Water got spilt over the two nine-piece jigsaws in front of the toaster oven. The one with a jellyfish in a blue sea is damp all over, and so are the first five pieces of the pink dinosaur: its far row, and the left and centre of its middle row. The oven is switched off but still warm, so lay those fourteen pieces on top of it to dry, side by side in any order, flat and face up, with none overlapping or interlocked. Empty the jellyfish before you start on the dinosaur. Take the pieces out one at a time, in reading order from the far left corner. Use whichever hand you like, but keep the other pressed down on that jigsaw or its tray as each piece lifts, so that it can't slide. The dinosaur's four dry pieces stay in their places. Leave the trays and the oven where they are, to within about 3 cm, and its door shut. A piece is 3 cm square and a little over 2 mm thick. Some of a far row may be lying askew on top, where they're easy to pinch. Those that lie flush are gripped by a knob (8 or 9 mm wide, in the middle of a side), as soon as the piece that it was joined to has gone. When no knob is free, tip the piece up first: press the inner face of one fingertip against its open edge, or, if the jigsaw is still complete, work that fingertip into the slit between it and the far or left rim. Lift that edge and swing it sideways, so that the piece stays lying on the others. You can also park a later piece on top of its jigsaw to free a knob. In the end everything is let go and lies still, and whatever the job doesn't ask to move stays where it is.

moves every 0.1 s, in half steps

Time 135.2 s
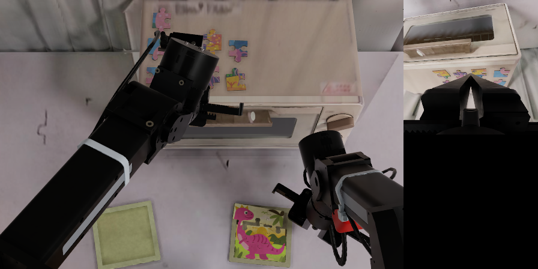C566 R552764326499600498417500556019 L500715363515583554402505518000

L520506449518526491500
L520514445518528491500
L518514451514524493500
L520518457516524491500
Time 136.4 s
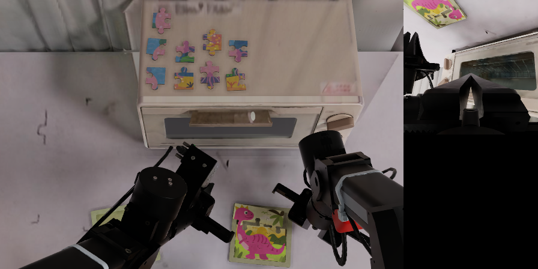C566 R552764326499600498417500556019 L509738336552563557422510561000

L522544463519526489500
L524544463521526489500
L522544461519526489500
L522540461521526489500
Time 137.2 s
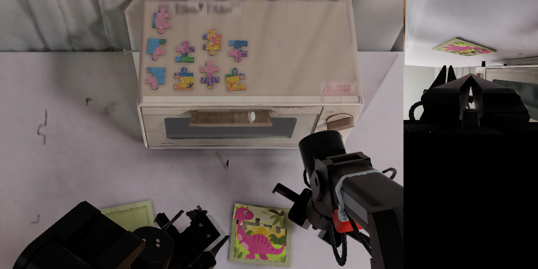C566 R552764326499600498417500556020 L515760321574547547444505583000

L513524471514520493500
L511516474512516493500
L509514478510514494500
L505506486508510496500
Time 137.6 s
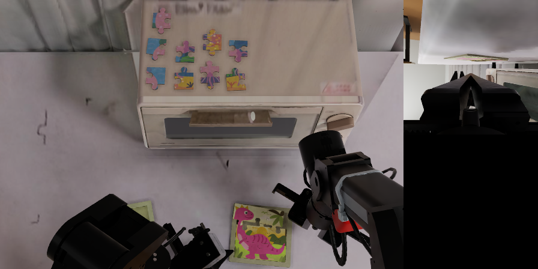C566 R552764326499600498417500556020 L517765318580542543452503588000

L502504492506506498500
L500508496
L498512494
L498512494
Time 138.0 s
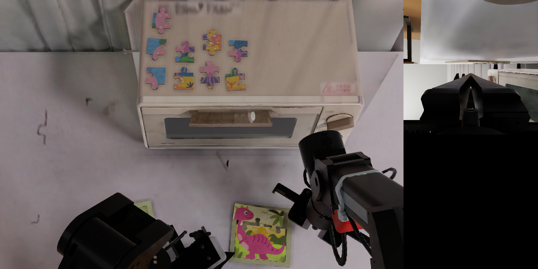C566 R552764326499600498417500556020 L518767317581541543453501588000

L498510496
L498510496
L498506496
L498500494
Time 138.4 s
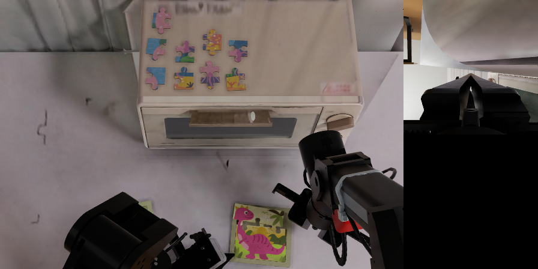C566 R552764326499600498417500556020 L518769317581541543453501588000

L498496494
L496496494
L496498494
L496498494
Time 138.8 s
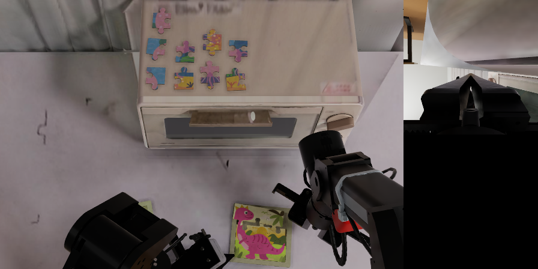C566 R552764326499600498417500556020 L517769317581541542453501588000

L498498498
hold
hold
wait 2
L500506500
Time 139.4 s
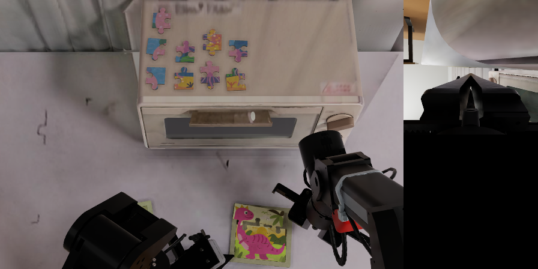C566 R552764326499600498417500556020 L517769317581541542453501588000

L500512498
L500516498
L500516498
L498514500
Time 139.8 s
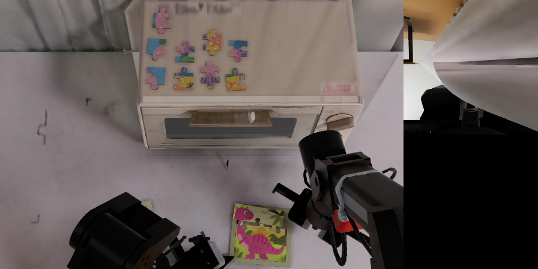C566 R552764326499600498417500556020 L517771317581540542454501589000

L496516498
L494516498
L494516498496498504500
L494516498494498504500
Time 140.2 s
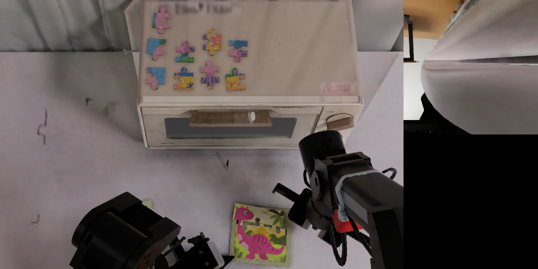C566 R552764326499600498417500556020 L518771317582538542454500589000

L494516496494498504500
L494516496494498504500
L494516498494496504500
L494516496494498506500
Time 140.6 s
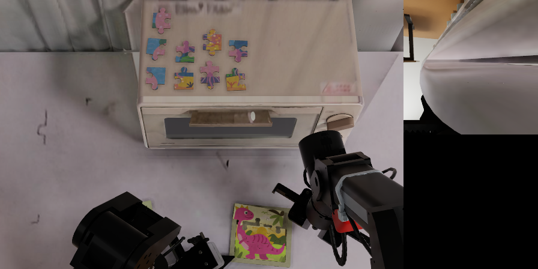C566 R552764326499600498417500556020 L518771317583538542454500589000

L494514498496498506500
L494514498496498506500
L494514498496498504500
L494514498496498504500
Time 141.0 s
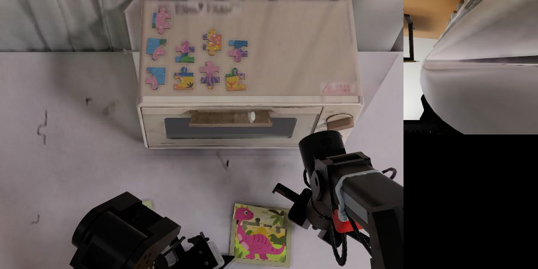C566 R552764326499600498417500556020 L518771317582538542454500589000

R470502505504488498500 L494512498496498504500
R440502509508476496500 L494512498496498504500
R435504511510474494500 L494512498496498504500
R439506511510476494500 L494512498496498504500
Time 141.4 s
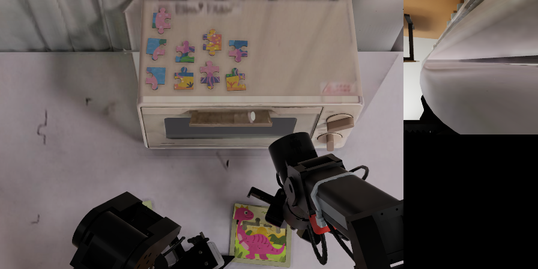C566 R542764328500600503411499545020 L518771317582538542454500589000

R439508513512474493500 L494512498496498504500
R441508511510476494500 L494512498496498504500
R443506511510476492500 L494512498496498504500
R447506512510476492500 L494512498496498504500
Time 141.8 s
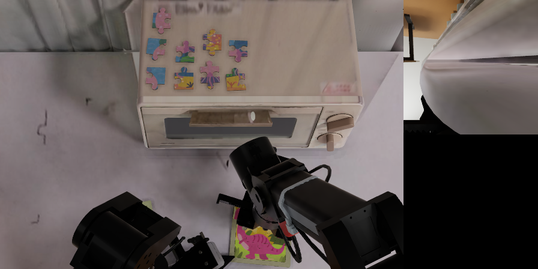C566 R530765330502599510405499530020 L518771317582538542454500589000

R450506510510478494500 L494512498496498504500
R464506508506484494500 L494512498496498504500
R476514507504488494500 L494512498496498504500
R484520503504490496500 L494512498496498504500
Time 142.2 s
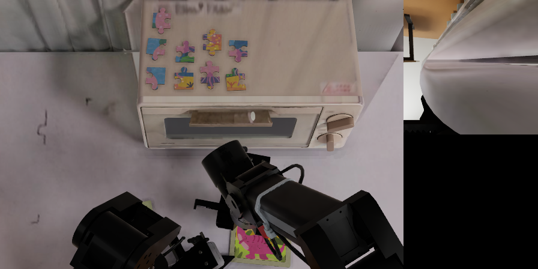C566 R523766331502599514402499520020 L518771317582538542454500589000

R488522501504494496500 L494512498496498504500
R492518504504494496500 L494512498496498504500
R498518500 L494512498496498504500
R502518500 L494512498496498504500
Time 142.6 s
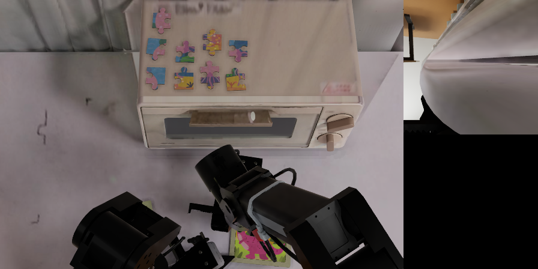C566 R521769332502599516401499517020 L518771317583538542454500589000

R502520498 L494512498496498504500
R504522496 L494512498496498504500
R504518496 L494512498496498504500
R504510496 L494512498496498504500
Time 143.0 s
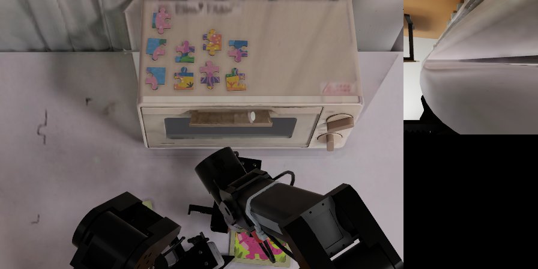C566 R521771332502599516401499517020 L518771317582538542454500589000

R504506496 L494512498496498504500
R504506496 L494512498496498504500
R504506496 L494512498496498504500
R504506496 L494512498496498504500
R504506496 L494512498496498504500
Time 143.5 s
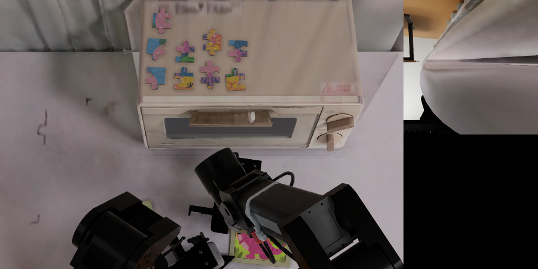C566 R521771332503599516401500517020 L518771317583538542454500589000

R502504498 L494512498496498506500
L494512498496498504500
L494512498496498504500
L494512498496498504500
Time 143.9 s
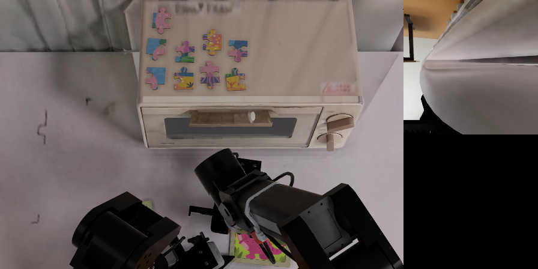C566 R521771332503599516401500516020 L518771317582538542454500589000

L494512498496498504500
L494512498496498504500
L494512498496498504500
R502504498 L494512498496498504500
R502504498 L494512498496498504500
L494512498496498504500
L494512498496498504500
L494512498496498504500
L494512498496498504500
L494512498496498504500
L494512498496498504500
L494512498496498504500
R500500500 L494512498496498504500
R500494500 L494512498496498504500
R500496500 L494512498496498504500
L494512498496498504500
L494512498496498504500
L494512498496498504500
R500496500498502500481 L494512498496498504500
R500496500498502500481 L494512498496498504500
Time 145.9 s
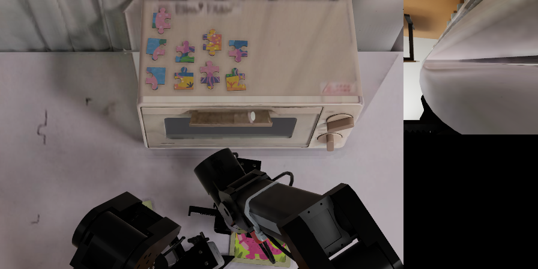C566 R521771332503599516401501516007 L518771317582538542454500589000

R500496500500500502493 L494512498496498504500
R500498502500500502495 L494512498496498504500
R498498502500500502495 L494512498496498504500
R498498502500500502495 L494512498496498504500
L494512498496498504500
R498496500 L494512498496498504500
R498492500 L494512498496498504500
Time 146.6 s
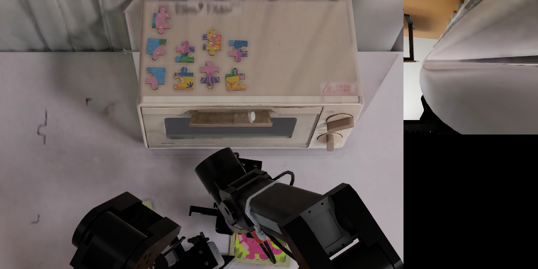C566 R522771331503599515401501517006 L518771317582538542454500589000

R498488500 L494512498496498504500
R500486500 L494512498496498504500
R500484502 L494512498496498504500
R498488502 L494512498496498504500
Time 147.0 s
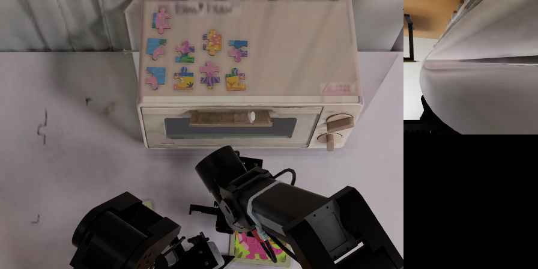C566 R522769331503599515401501517006 L518771317582538542454500589000

R498494502 L494512498496498504500
L494512498496498504500
L494512498496498504500
L494512498496498504500
L494512498496498504500
L494512498496498504500
L494512498496498504500
R500476500 L494512498496498504500
R500452500 L494512498496498504500
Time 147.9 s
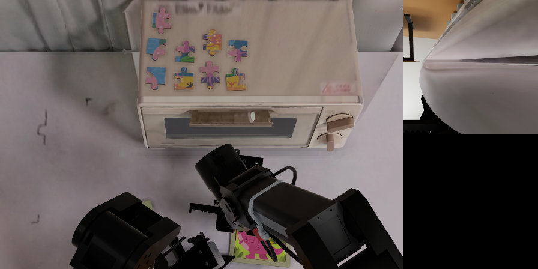C566 R521766331503599515401500517006 L518771317582538542454500589000

R500416502502498500495 L494512498496498504500
R504396498502496498495 L494512498496498504500
R512386501502494498495 L494512498496498504500
R518388501502494496495 L494512498496498504500
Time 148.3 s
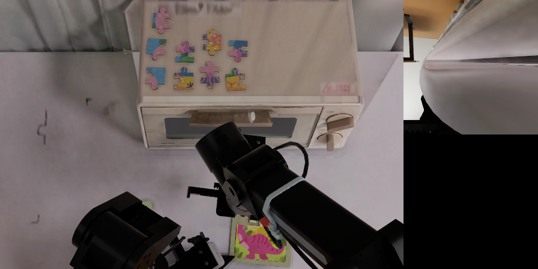C566 R521745333501598518401499514006 L518771317582538542454500589000

R526392505502494496495 L494512498496498504500
R528392507502494496495 L494512498496498504500
R529398519502492496495 L494512498496498504500
R529404529502492496495 L494512498496498504500
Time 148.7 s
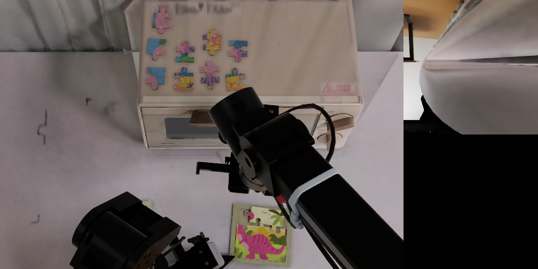C566 R525724336501598522401498510006 L518771317582538542454500589000

R524428549502492496495 L494512498496498504500
R519448563502492496495 L494512498496498504500
R515476571500492496495 L494512498496498504500
R513490573500494498495 L494512498496498504500
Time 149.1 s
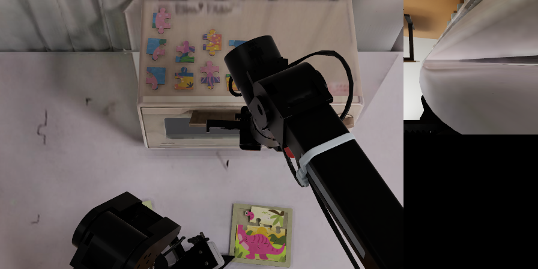C566 R528714349501597524400500506006 L518771317582538542454500589000

R506500548 L494512498496498504500
R504506548500496500495 L494512498496498504500
R503506562500494500495 L494512498496498504500
R506508552 L494512498496498504500
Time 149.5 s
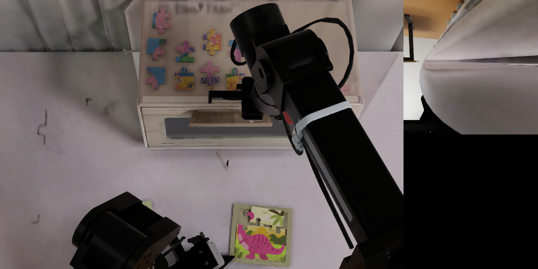C566 R529714360501597525400500504006 L518771317582538542454500589000

R506510548500496498495 L494512498496498504500
R501508560 L494512498496498504500
R504510550 L494512498496498504500
R505522530498498500495 L494512498496498504500
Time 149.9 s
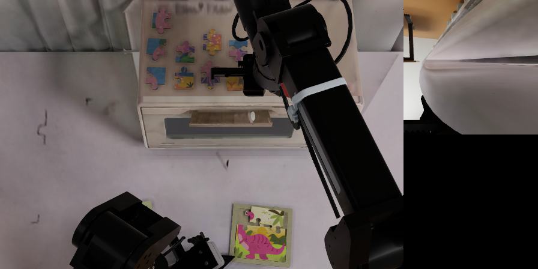C566 R530715369501597526400500502006 L518771317582538542454500589000

R501526524 L494512498496498504500
R499532520 L494512498496498504500
R501534512 L494512498496498504500
R500524506 L494512498496498504500
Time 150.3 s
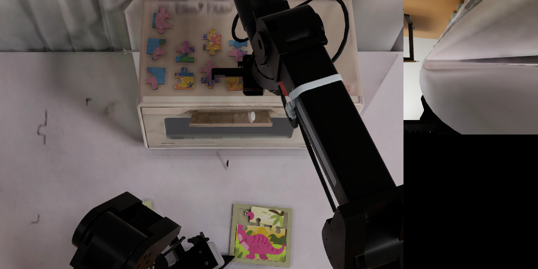C566 R530720372501597525400500501006 L518771317582538542454500589000

R500510504 L494512498496498504500
R500502504502498502515 L494512498496498504500
R500502504502500500515 L494512498496498504500
R500496504500500500511 L494512498496498504500
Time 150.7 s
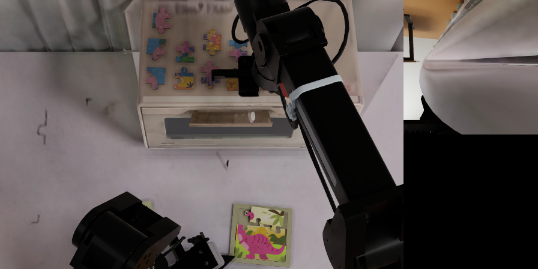C566 R530720372500597526400500501019 L518771317582538542454500589000

R500488502 L494512498496498504500
R500468500 L494512498496498504500
R502454500 L494512498496498504500
R502470498 L494512498496498504500
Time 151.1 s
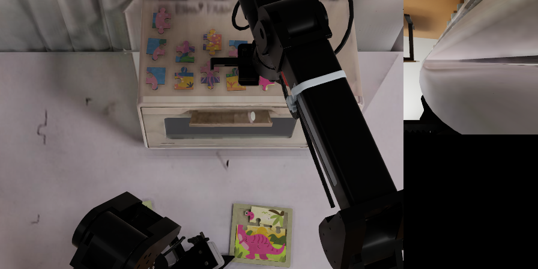C566 R530712373500596527400500501020 L518771317582538542454500589000

R502496494 L494512498496498504500
R502510496 L494512498496498504500
R502508500 L494512498496498504500
R502506502 L494512498496498504500
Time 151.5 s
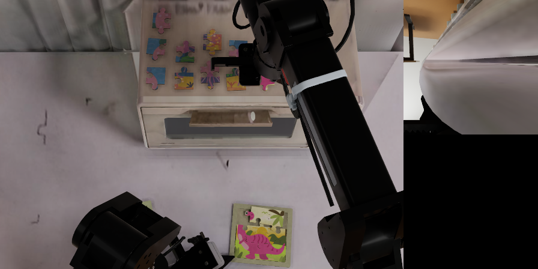C566 R530712372500597526400500501020 L518771317582538542454500589000

R502506502 L494512498496498504500
R502504502 L494512498496498504500
L494512498496498504500
L494512498496498504500
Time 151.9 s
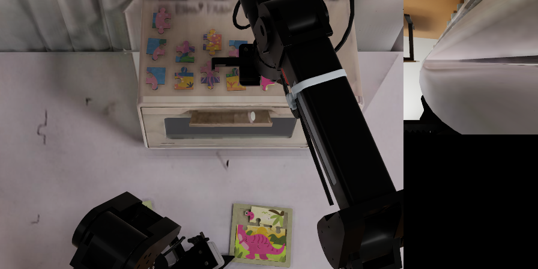C566 R530713372500597525400500501020 L518771317582538542454500589000

L494512498496498504500
L494512498496498504500
R497490472504486502500 L494512498496498504500
R494480444506470504500 L494512498496498504500
R490474454508472506500 L494512498496498504500
R484482457510468506500 L494512498496498504500
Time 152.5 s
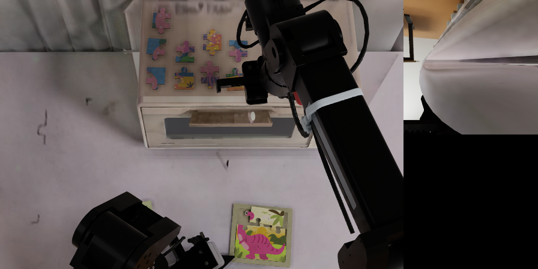C566 R530710364495596527401499487020 L518771317582538542454500589000

R484502445508460506500 L494512498496498504500
R483514441508454508500 L494512498496498504500
R482520451512452509500 L494512498496498504500
R484544461512454509500 L494512498496498504500
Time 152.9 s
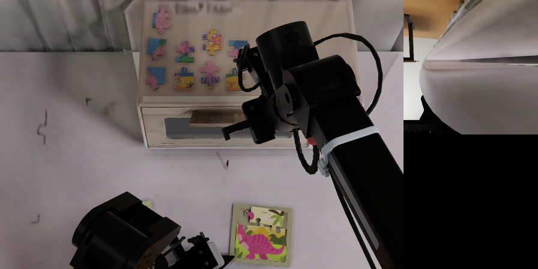C566 R529715352485595528408496462020 L518771317582538542454500589000

R483556467510454508500 L494512498496498504500
R487536485508470506500 L494512498496498504500
R486538489510470506500 L494512498496498504500
R489550485510466508500 L494512498496498504500
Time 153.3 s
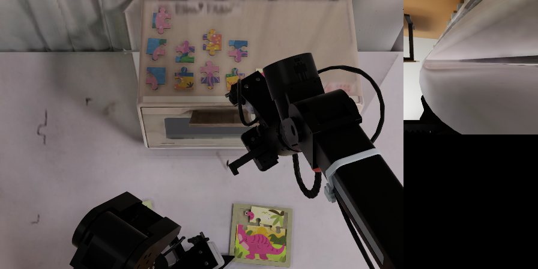C566 R528725348476593527418496443020 L518771317582538542454500589000

R489550483506470506500 L494512498496498504500
R489550485508470506500 L494512498496498504500
R487558483510466508500 L494512498496498504500
R489550483506470508500 L494512498496498504500
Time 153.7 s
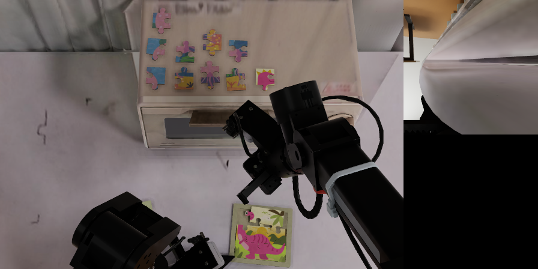C566 R527737344470592524430495429020 L518771317582538542454500589000

R487550485508468508500 L494512498496498504500
R485558483508464508500 L494512498496498504500
R489554481506468506500 L494512498496498504500
R489552481508468508500 L494512498496498504500
